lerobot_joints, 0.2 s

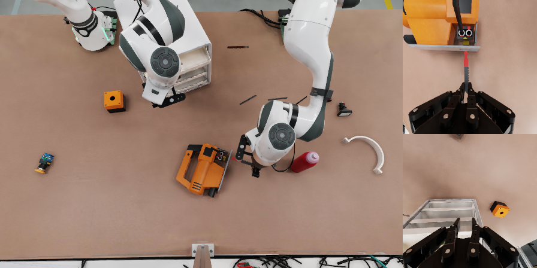R joints 35 23 8 -96 3 95 19, 383 -140 217, -37 -19 -91, 39 -92 3, 35. L joints -40 49 19 -81 -17 127 92, 662 223 66, -1 0 -100, -95 31 1, 11. Camera 868 15 1010, -34 -1 -94, 1 100 -1
{"right_j1.pos": 35.0, "right_j2.pos": 23.4, "right_j3.pos": 7.8, "right_j4.pos": -95.5, "right_j5.pos": 3.3, "right_j6.pos": 94.7, "right_j7.pos": 19.0, "right_grip.pos": 39, "left_j1.pos": -40.2, "left_j2.pos": 48.7, "left_j3.pos": 19.0, "left_j4.pos": -80.6, "left_j5.pos": -17.4, "left_j6.pos": 126.6, "left_j7.pos": 92.4, "left_grip.pos": 13}

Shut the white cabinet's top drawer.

{"right_j1.pos": 34.1, "right_j2.pos": 19.1, "right_j3.pos": 8.3, "right_j4.pos": -100.6, "right_j5.pos": 6.2, "right_j6.pos": 94.2, "right_j7.pos": 18.9, "right_grip.pos": 38, "left_j1.pos": -40.2, "left_j2.pos": 48.7, "left_j3.pos": 19.0, "left_j4.pos": -80.6, "left_j5.pos": -17.4, "left_j6.pos": 126.7, "left_j7.pos": 92.4, "left_grip.pos": 0}
